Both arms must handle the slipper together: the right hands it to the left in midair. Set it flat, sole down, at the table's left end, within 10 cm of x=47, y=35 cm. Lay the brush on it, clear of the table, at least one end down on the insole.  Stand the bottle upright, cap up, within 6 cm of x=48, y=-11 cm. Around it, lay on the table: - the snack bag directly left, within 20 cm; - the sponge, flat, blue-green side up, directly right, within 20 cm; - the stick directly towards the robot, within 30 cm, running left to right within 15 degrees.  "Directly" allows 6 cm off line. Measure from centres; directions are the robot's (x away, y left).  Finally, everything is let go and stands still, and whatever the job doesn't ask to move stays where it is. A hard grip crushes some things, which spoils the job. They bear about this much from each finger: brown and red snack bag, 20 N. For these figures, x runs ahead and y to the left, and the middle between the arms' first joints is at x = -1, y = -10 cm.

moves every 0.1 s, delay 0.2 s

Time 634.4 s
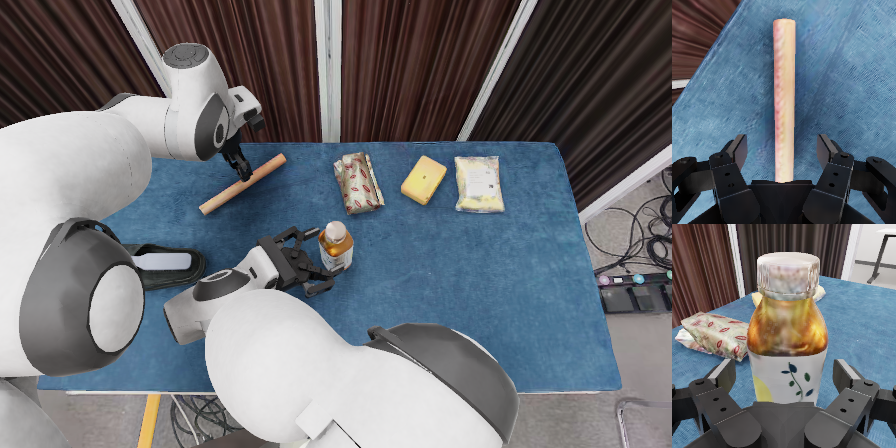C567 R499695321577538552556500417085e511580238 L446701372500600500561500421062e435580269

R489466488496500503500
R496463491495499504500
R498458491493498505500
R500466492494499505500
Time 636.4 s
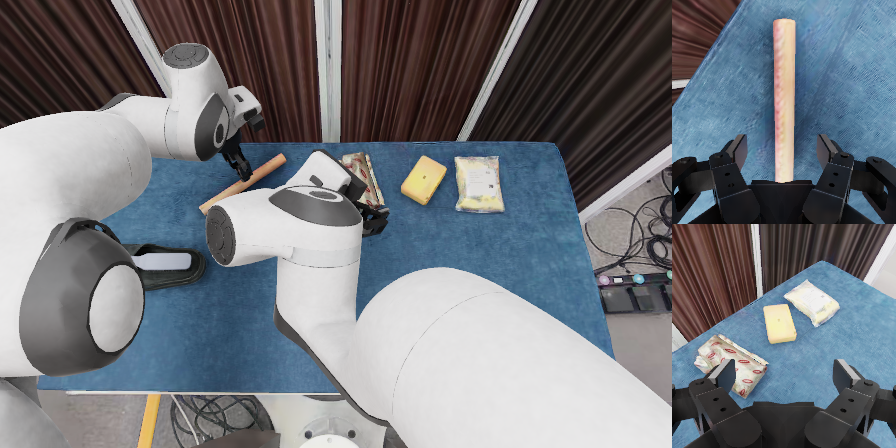C567 R517662334556567548569494428085e542556222 L446701372500600500561500421062e435580269

R525513519493496509500
R524517520492495510500
R526522523491495511500
R522520521493496509500
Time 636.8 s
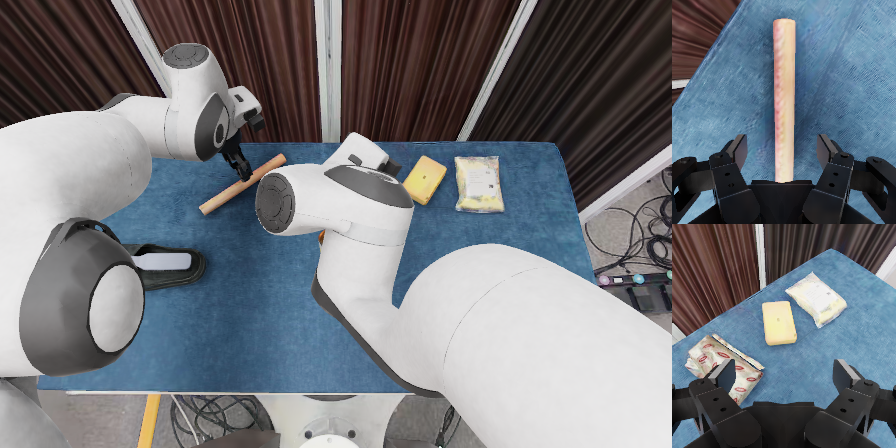C567 R527665340548576545573494432085e546556224 L446701372500600500561500421062e435580269

R522525523493496509500 L500506500
R520530525493496509500 L500512499
R521534528492495510500 L500518498
R517528527494497508500 L500516498
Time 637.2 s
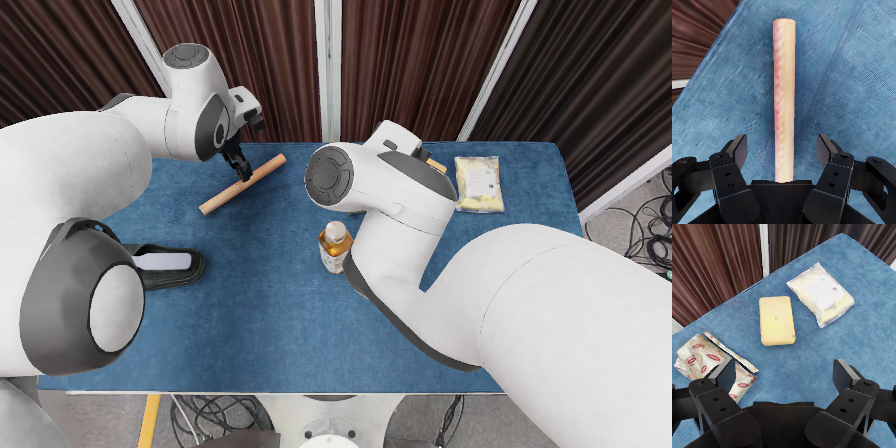C567 R535670344540582540576495436085e549557227 L446701372500600500561500421062e435580269

R517530530495497507500 L500517498
R515534532495496507500 L499516498
R516539534494495508500 L499517498
R513533530496497507500 L499514499
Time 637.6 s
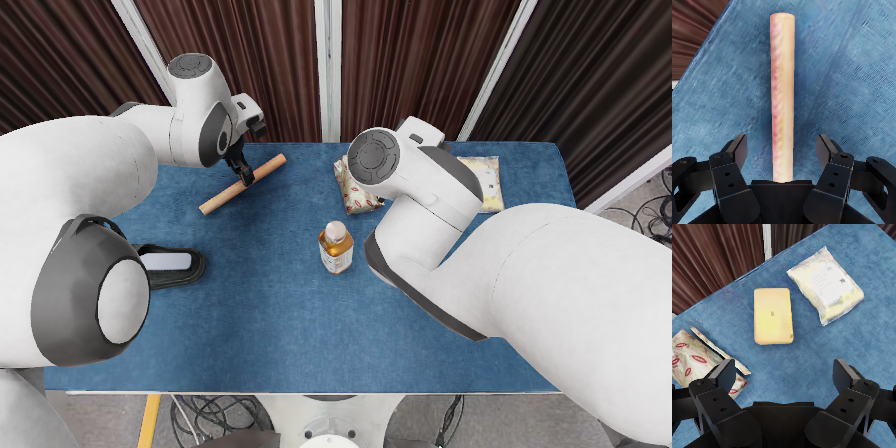C567 R542677347533587536579495438085e550559232 L446706372501600500561499421062e434582271

R511535529497497506500 L498513499
R507534527497497506500 L498512499
R504533526497497506500 L498510500
R504531525498498506500 L497509500
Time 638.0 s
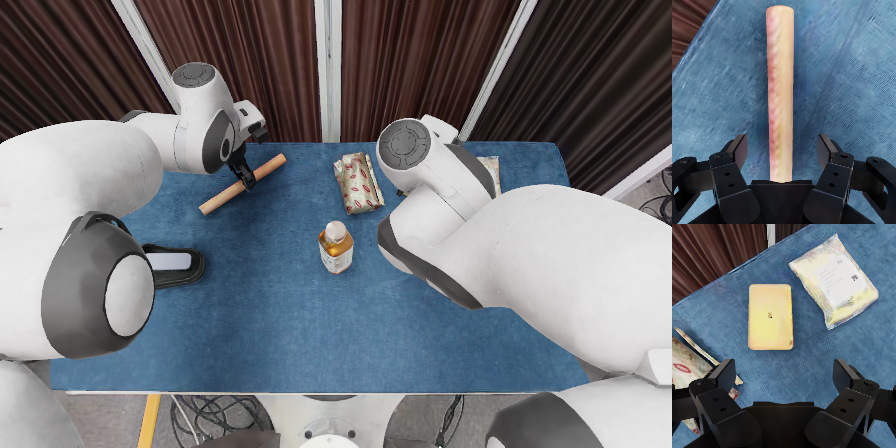C567 R548687353527591531581496442085e551564241 L447711372501600500561499421062e434585272

R504527524498498505500 L497508500
R502520521499499504500 L497505501
R500517519500499503500 L497505501
R499515518501499503500 L496505501
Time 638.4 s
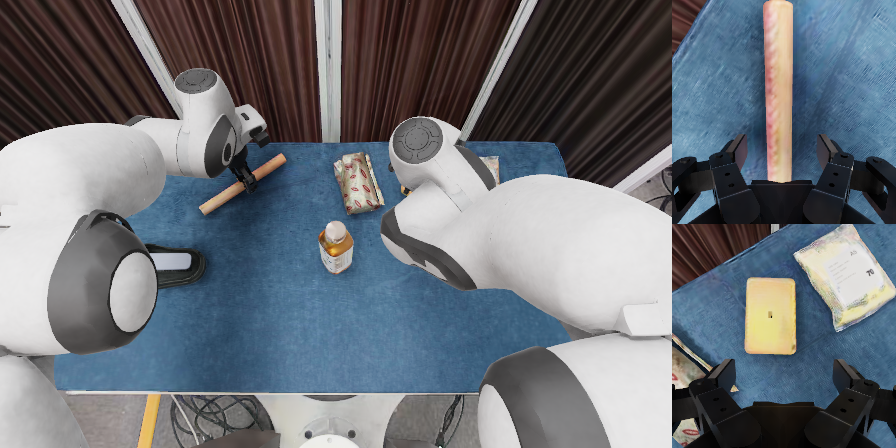C567 R550694355523593529582497444085e552568246 L447713371501600500561499421062e434586273

R498515517501500503500 L496506501
R499515516501500503500 L496506501
R500516516501500503500 L496506501
R501516516501500503500 L496506502
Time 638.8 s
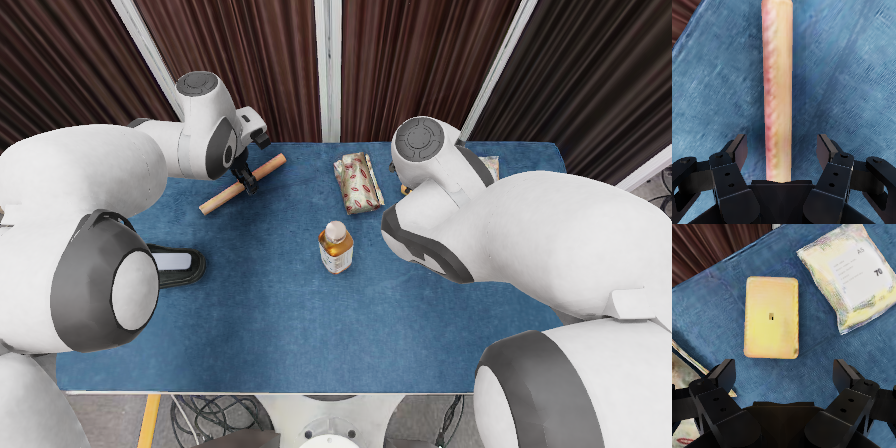C567 R550697357522594528583497444085e553570249 L447715371502600500561499421062e434587274

R501514516501500503500 L496505502
R500512515501500503500 L496503502
R499509514501500503500 L496502502
R498507514 L495501503
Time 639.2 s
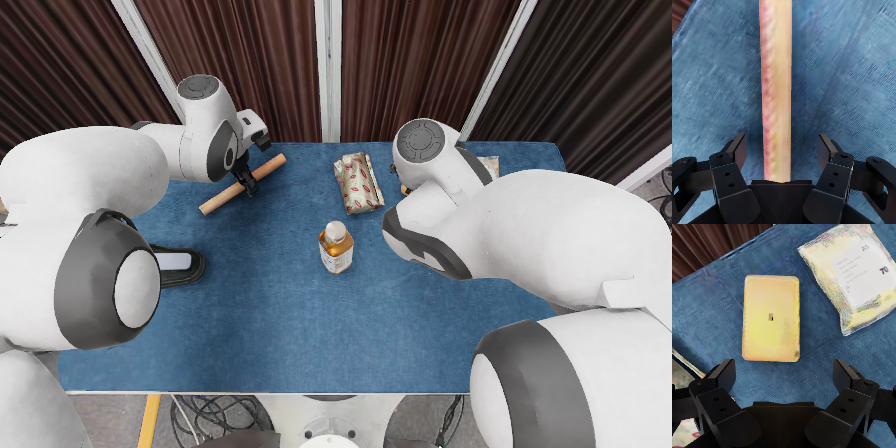C567 R551700358521594527583497445085e553572251 L447717371502600500561499421062e434587274

R498506513 L495500503
R498506513 L495500503
R499506511 L496500503
R500505508 L498500502
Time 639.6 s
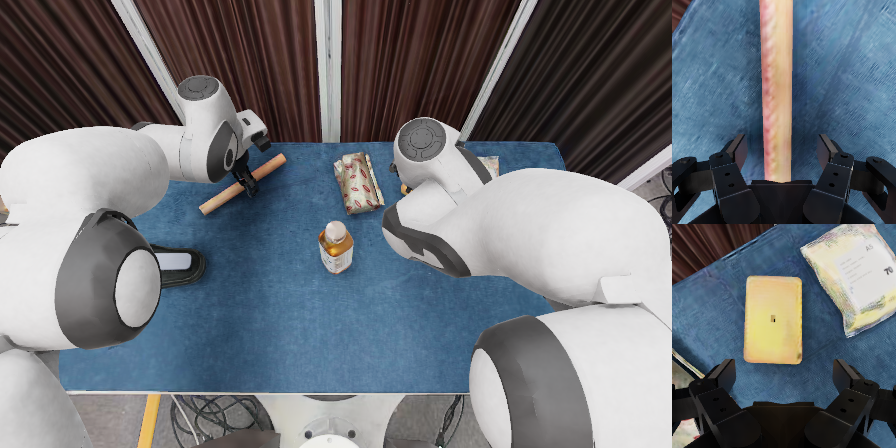C567 R551700359521594527583498445085e553572252 L447717371502600500561499421062e434588274

R500503504
hold
hold
R499498498
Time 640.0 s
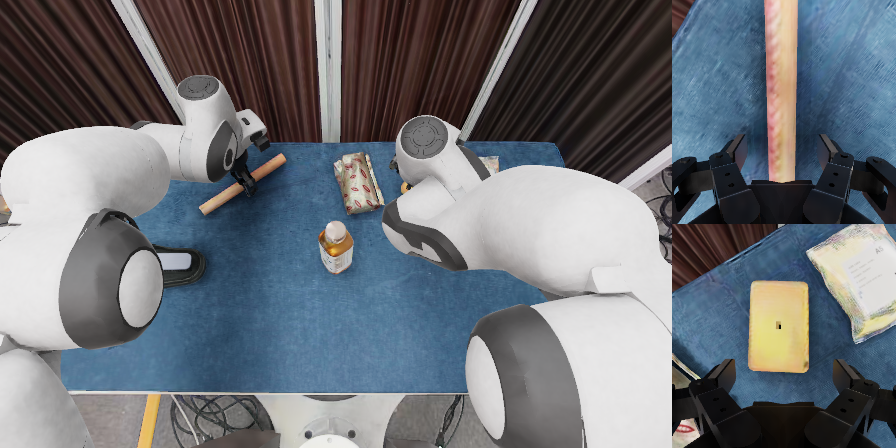C567 R551702362519594528583500444085e553574254 L446717371500600500561500421062e435588274

R500498498
R500498498
R501498498
R501498498
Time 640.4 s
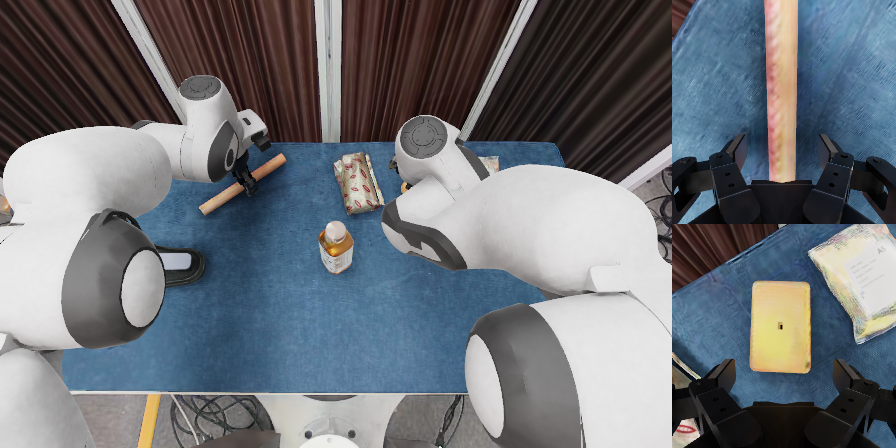C567 R550702362519594528583500445085e553574254 L446717372500600500561500421062e435588275

R500498498
R501498498
R501498498
R501498498
R501498498
R500498498
R501499498
R501499497
R501500497
R501500497
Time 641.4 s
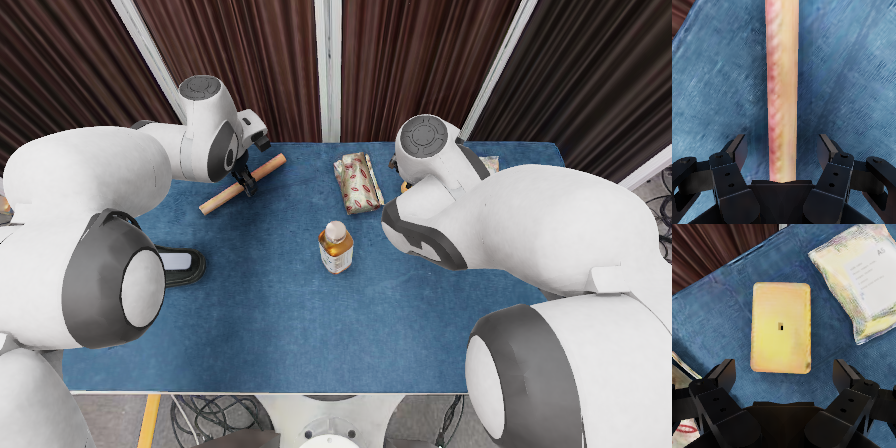C567 R550702362519594529583500445085e553574254 L446717372500600500561500421062e435588275

R501500497
R500500498
hold
hold
hold
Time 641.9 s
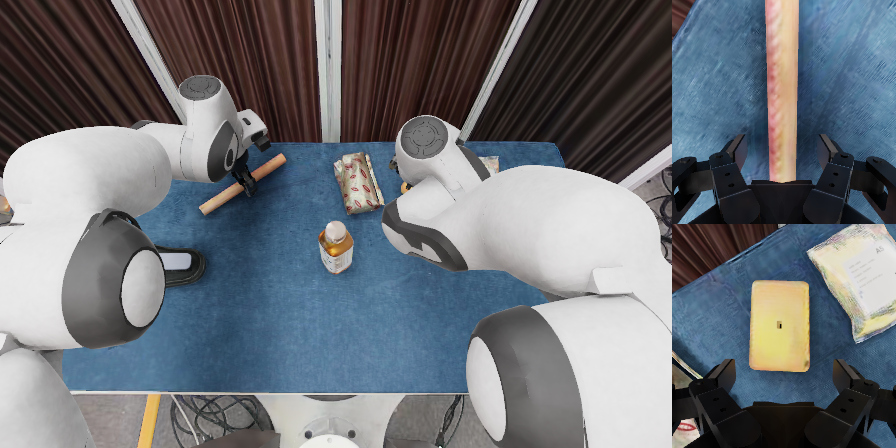C567 R550702361519594528583500445085e553574254 L446717372500600500561500421062e435588275

hold
L500500500499500500460
L500500500499500500460
L500500500499500500460
L500500499499500500460
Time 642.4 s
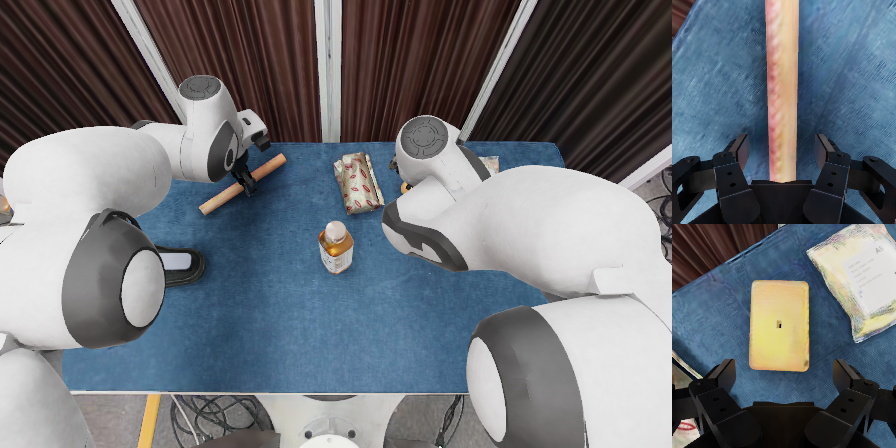C567 R550702361519594528583500445085e553574254 L446717372500600500561500421054e435588275

L500500499499500500461
L500500499499500500471
L500500500500500500477
L501500500500500500477
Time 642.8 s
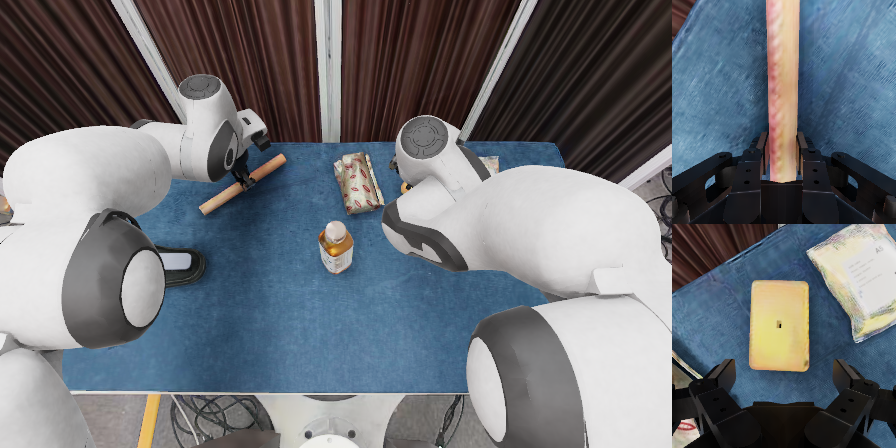C567 R550702361519594528583500445085e553574254 L446717372500600500561500421023e435588275

L501500500500500500477
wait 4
L500488500
L500475500
L497455492500502500490
L494436483500504500490
L489427466500507500490
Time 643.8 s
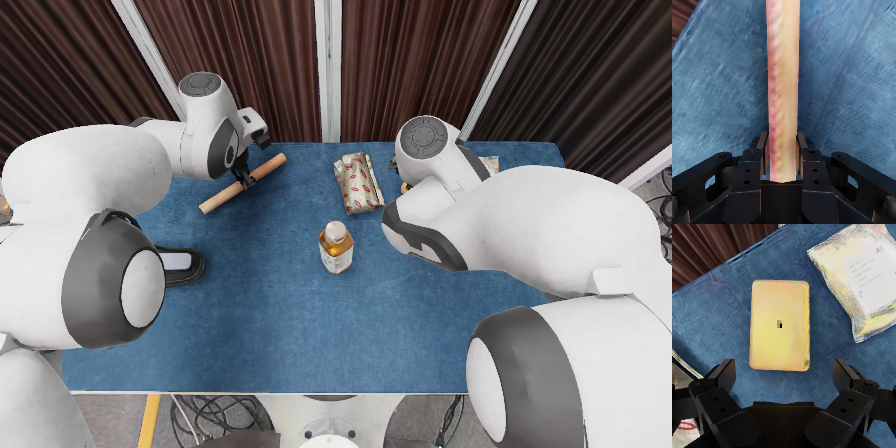C567 R550702361519594528583500445085e553574254 L446716372500600499561500421023e435588275

L486426448500509499490
L488447451500508499490
L490454439500509499490
L492458432500510499490
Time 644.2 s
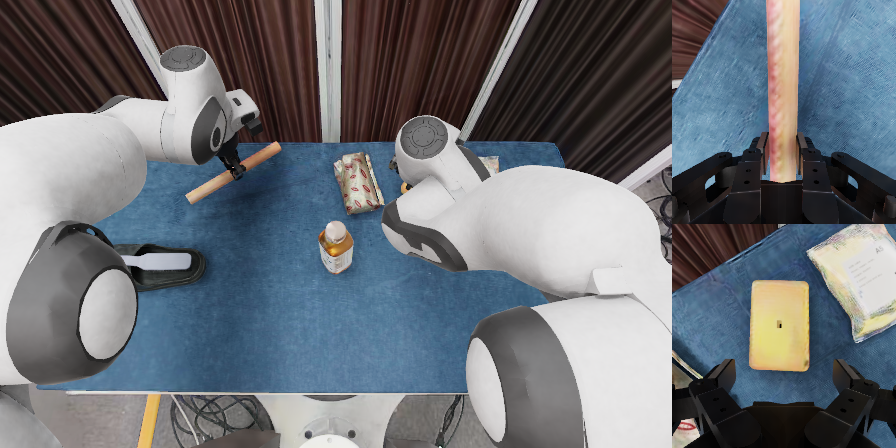C567 R550702361519594528583500445085e553574254 L444698368499600500558500418023e434577266

L496462429500510498490
L498464431500510498490
L500466434501509497490
L501474447501507497490
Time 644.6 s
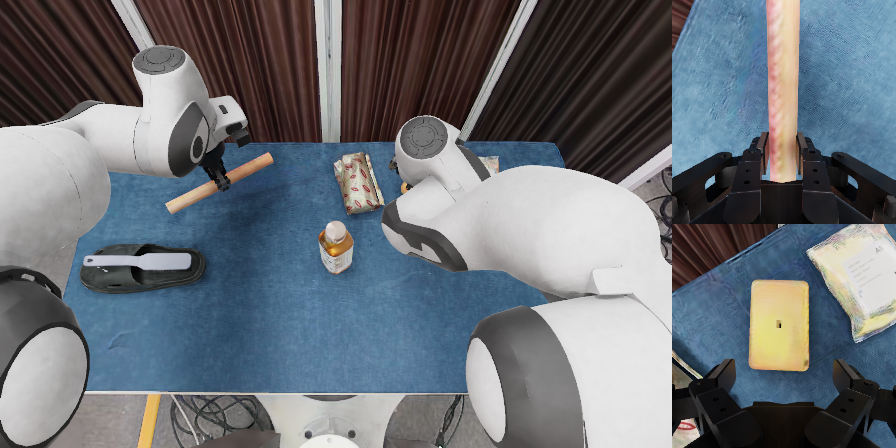C567 R550702361519594528583500445085e553574254 L441688357498600499552500415023e433566254

L504478447501507497490
L506480446501508497490
L508480442501509497490
L507483451501507497490
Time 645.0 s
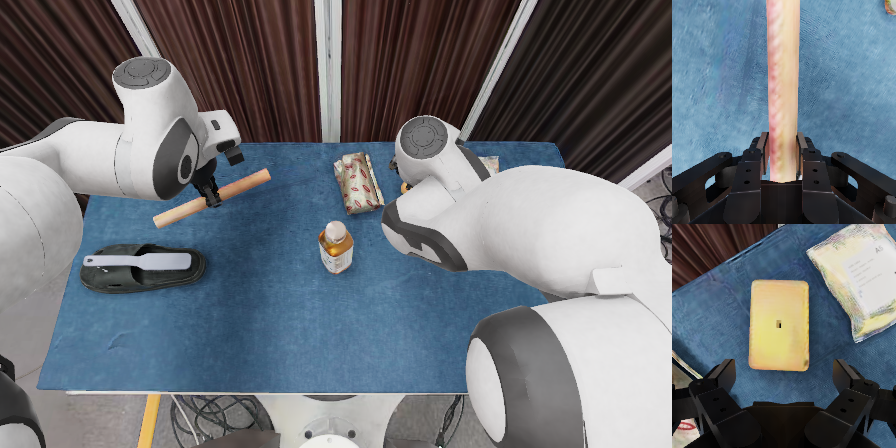C567 R550702361519594528583500445085e553574254 L441680342497600499545500411023e434558240

L509484450501507497490
L513486448501507497490
L517487444501508497490
L515489452502507497490
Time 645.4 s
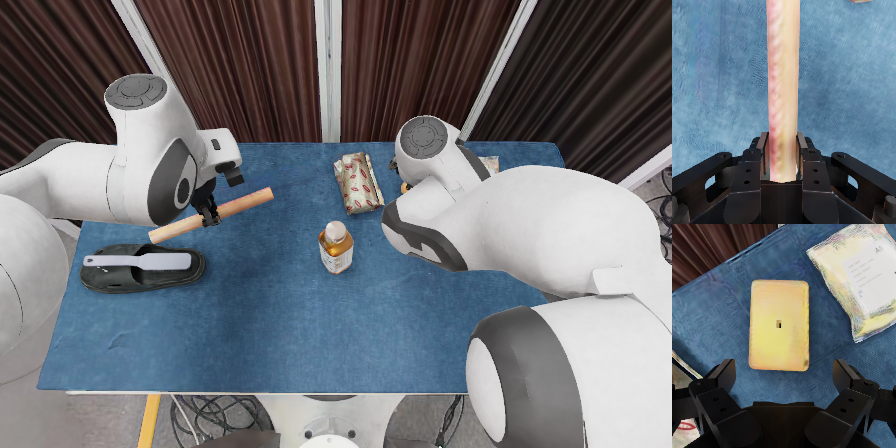C567 R550702361519594528583500445085e553574254 L443676332497600499540500408023e436554230

L518492452502508497490
L522495452502508497490
L526497449502509497490
L522498457502507497490
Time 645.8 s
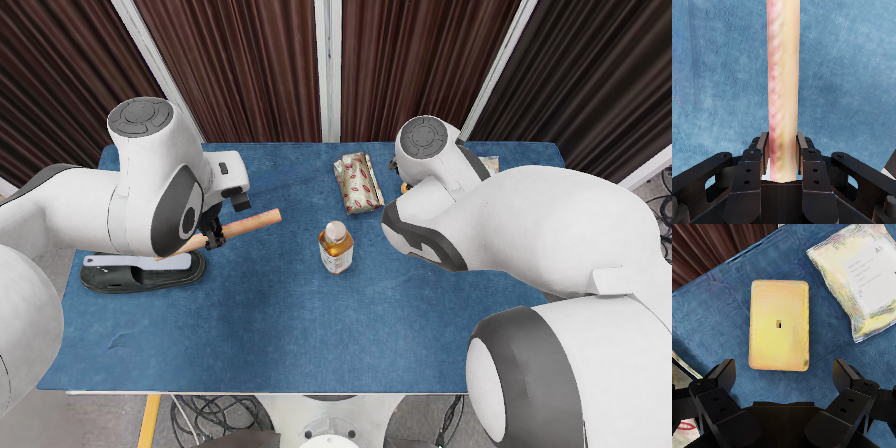C567 R550702361519594528583500445085e553574254 L447674321497600498534499406023e438552220

L524501460502507497490
L527504461502507497490
L531508460502508496490
L526507467503507496490
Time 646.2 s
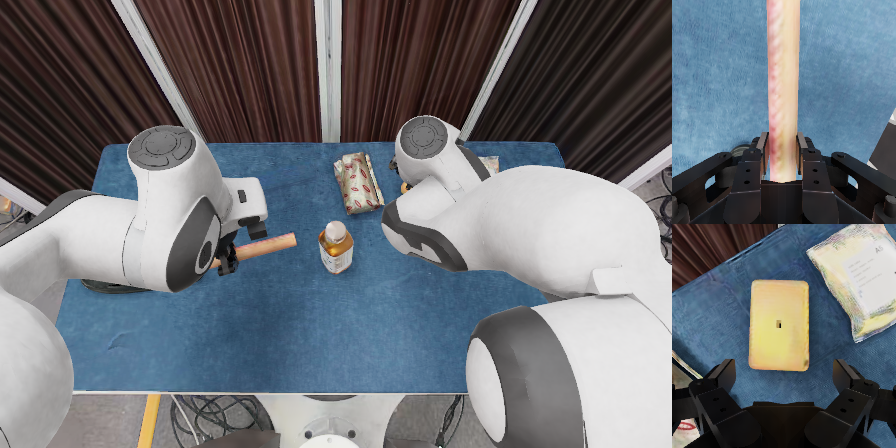C567 R550702361519594528583500445085e553574254 L454674310497600498527499404023e439551211

L527510470503507496490
L529512472504507496490
L534516472503507496490
L527513476503506497490
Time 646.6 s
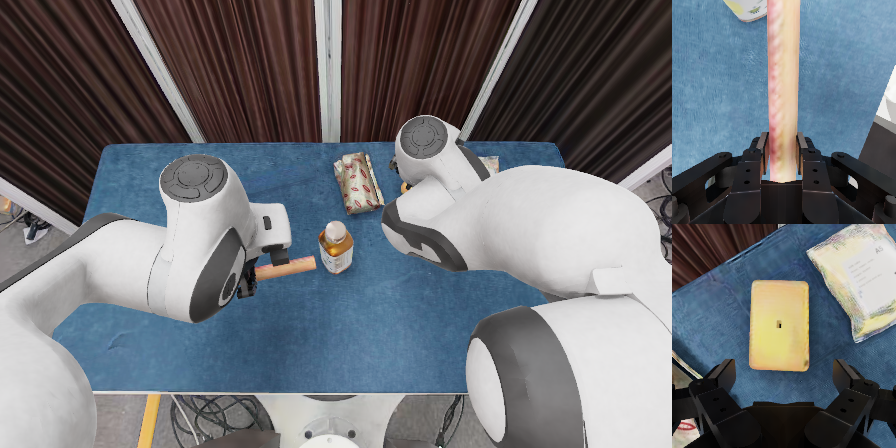C567 R550702361519594528583500445085e553574254 L463676302497600497521497402023e440551206

L528516478503505497490
L530519481503504497490
L535524480502504497490
L529522483502503497490
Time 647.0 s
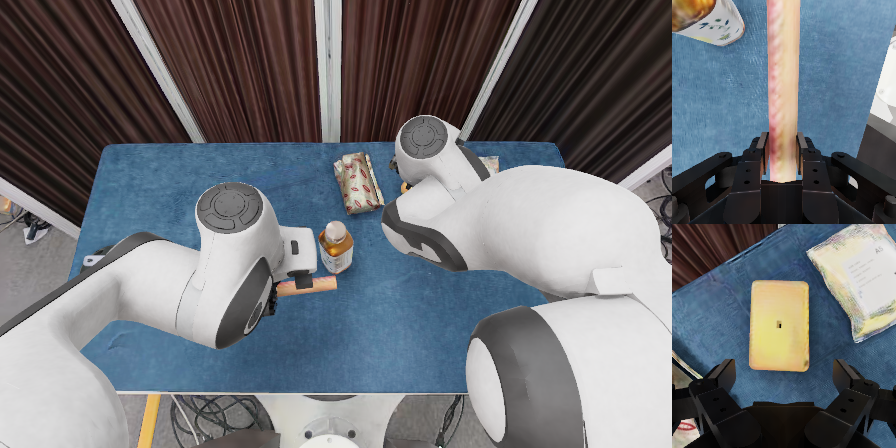C567 R550702361519594528583500445085e553574254 L473681295497600498512498401023e442551205

L530526485501503496490
L530529488501503496490
L533532488501503497490
L526528490501502497490
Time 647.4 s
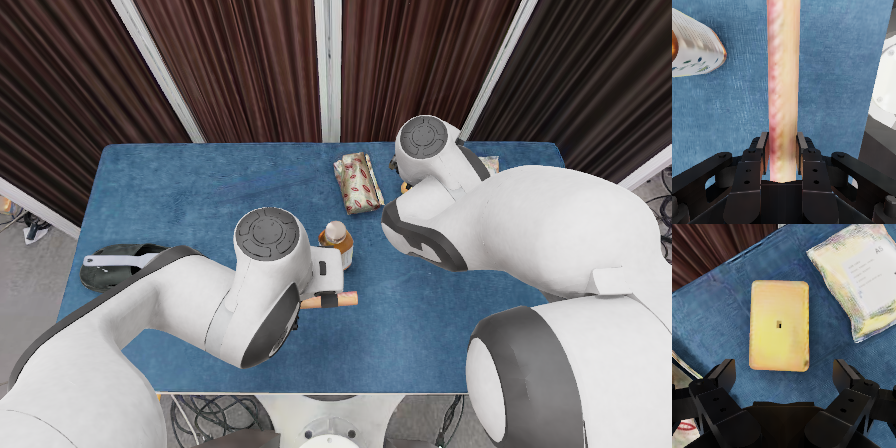C567 R550702361519594528583500445085e553574254 L483686291497600499506499400023e443551209

L526531492501503498490
L526533496501503498490
L529537498501503498490
L524531498500502498490
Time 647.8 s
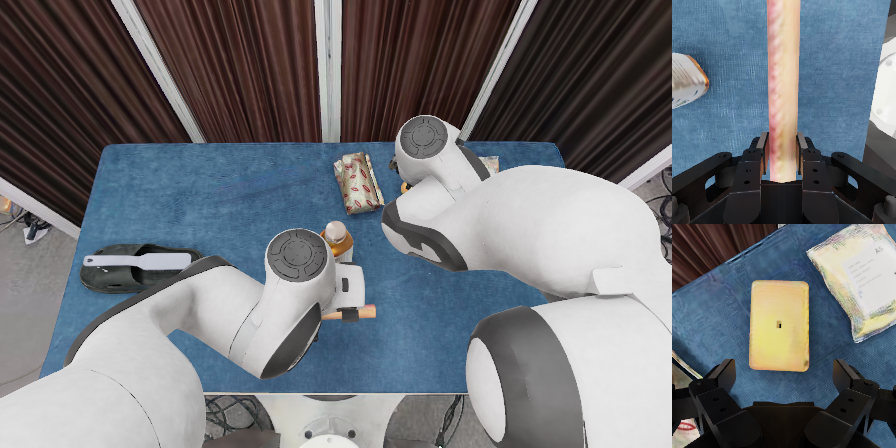C567 R550702361519594528583500445085e553574254 L491694287498600499502499400023e446552217

L520533499500502498490
L514532500
L511530501500501498490
L506528501
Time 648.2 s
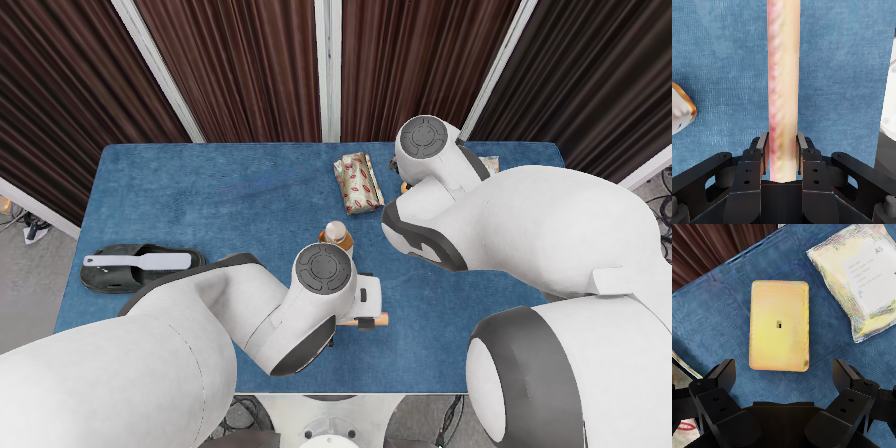C567 R550702361519594528583500445085e553574254 L498703286498600500498500400023e448555228

L503525502
L501521502
L500515501
L500513501
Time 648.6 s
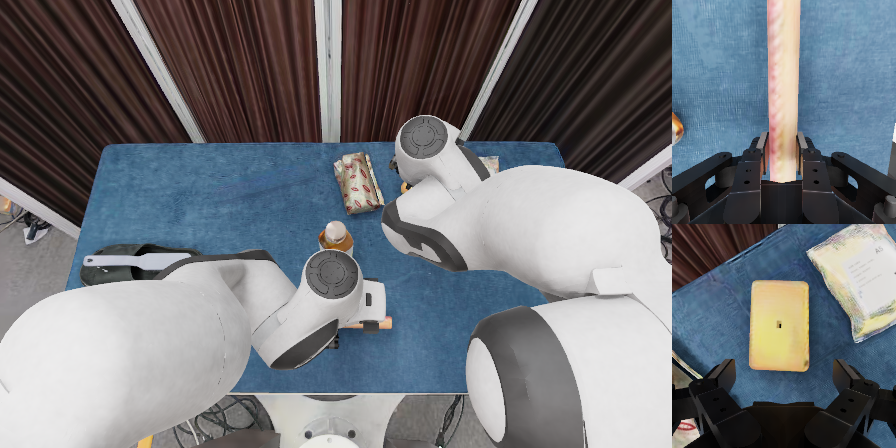C567 R550702361519594528583500445085e553574254 L500709286499600499496499400023e449558237

L500511501
L499511501
L499512501
L499511501
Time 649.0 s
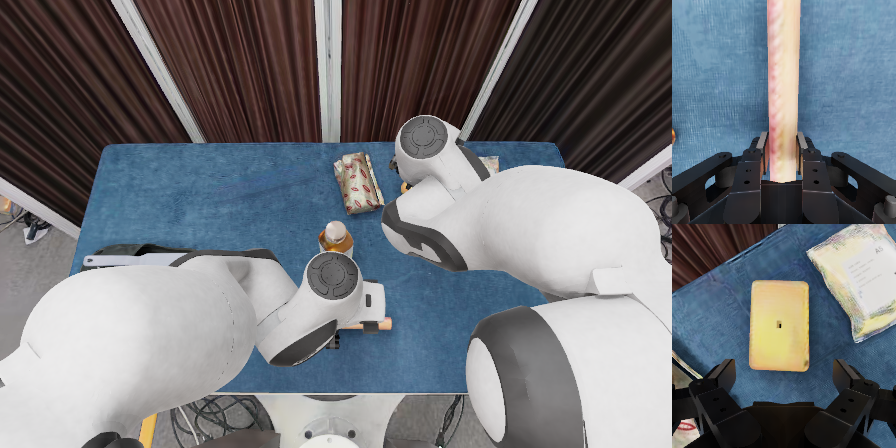C567 R550702361519594528583500445085e553574254 L500713286499600498496498400023e451560241

L499508500
L499505500
L499503500
L499502501
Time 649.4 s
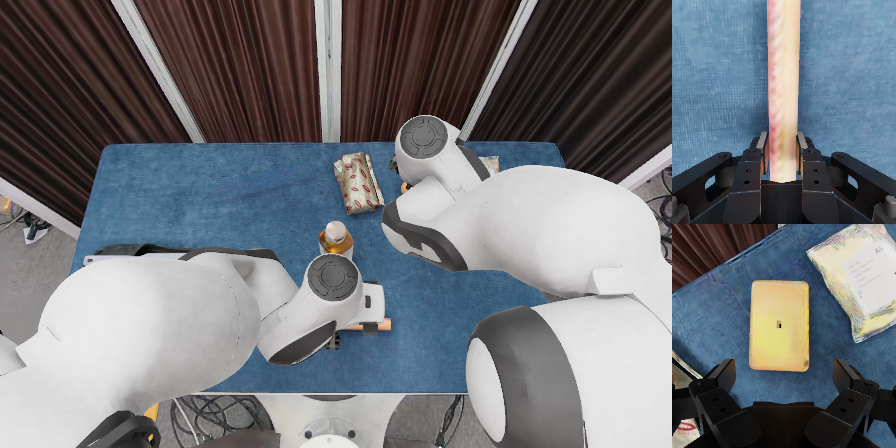C567 R550702361519594528583500445085e553574254 L500716286499600498496498400023e452562243

L498501501
L498501500
L498501498
L498501497
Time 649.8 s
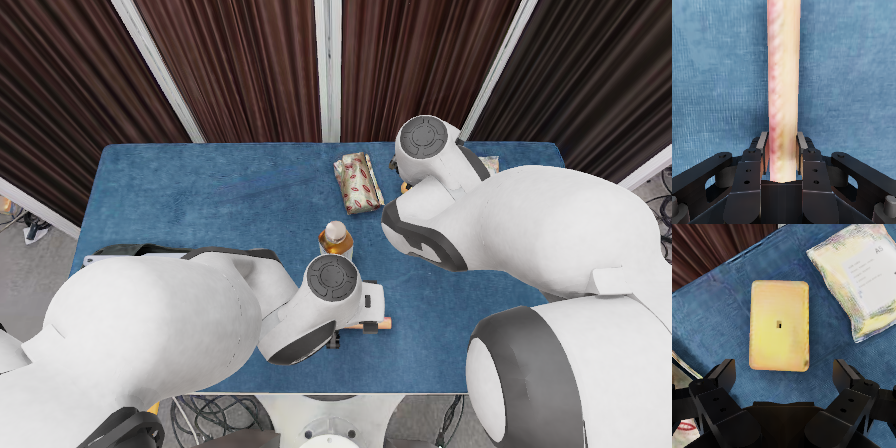C567 R550702361519594528583500444085e553574254 L500716287500600499497499400023e452562244

L498500497
L498500498
L499499498
L499499498
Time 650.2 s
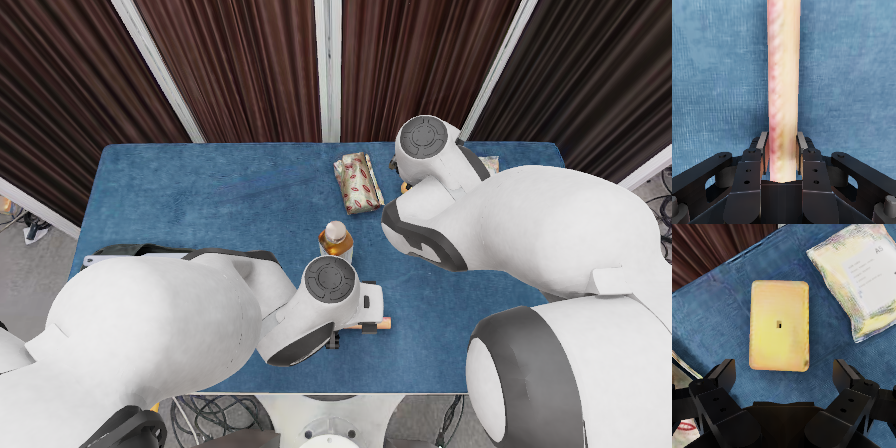C567 R550702361519594528583500444085e553574254 L500717287500600500497500400023e452562244

L499499498
L499499498
L498499498
L499499498
L499499499
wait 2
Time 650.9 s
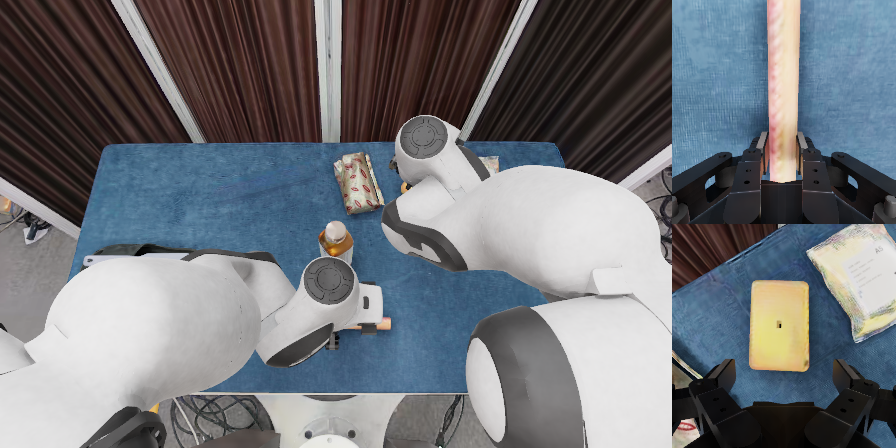C567 R550702361519594528583500444085e553574254 L500717287500600500497500400023e452562244

hold
L499499500500501500527
L499499500500501500527
L499499500500500500527
L500499502500500500518
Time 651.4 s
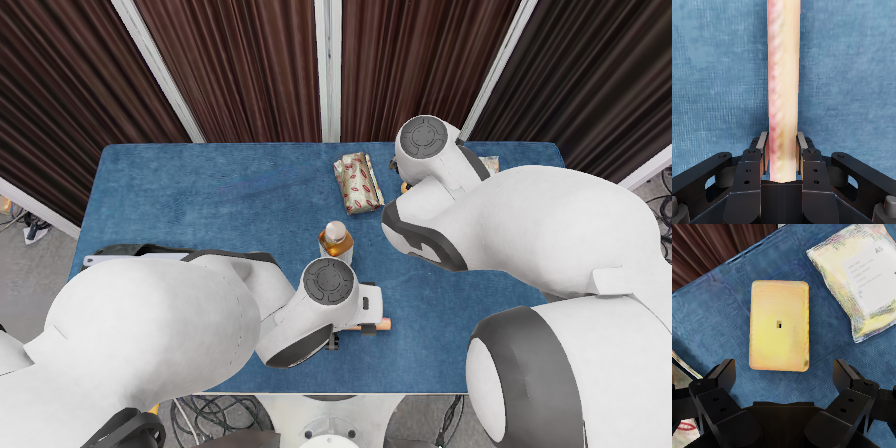C567 R550702361519594528583500444085e553574254 L500717286500600500497500400023e452562244

L501498503501500500509
L501498503
L501499502
hold
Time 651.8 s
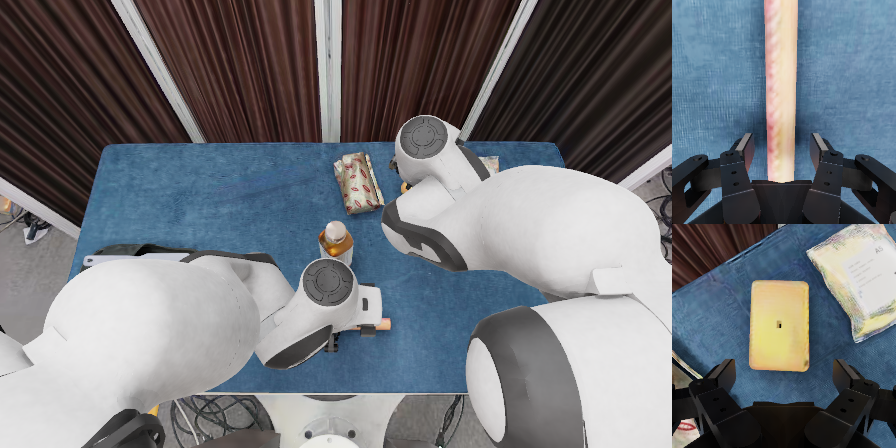C567 R550702361519594528583500444085e553574254 L500717286500600500497500400050e452562243

hold
hold
hold
hold
L500488501
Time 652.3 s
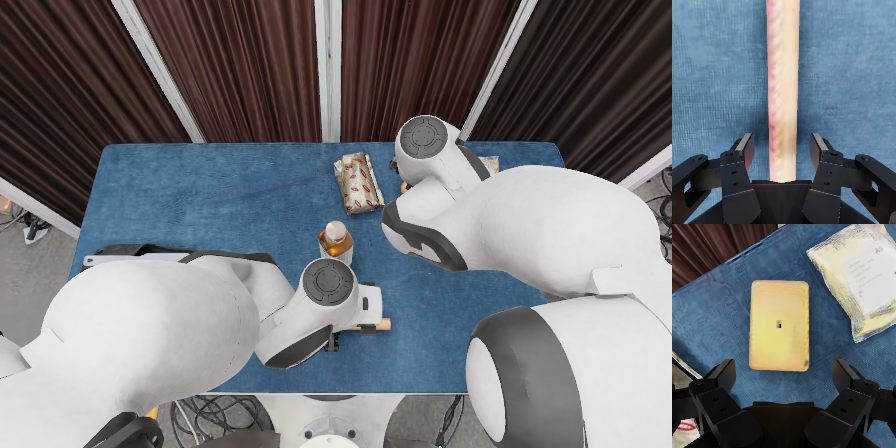C567 R550702361519594528583500444085e553574254 L500716286500600500497500400050e452561243

L500476501
L498462502497497498500
L495451501494494497500
L490449501493493496500
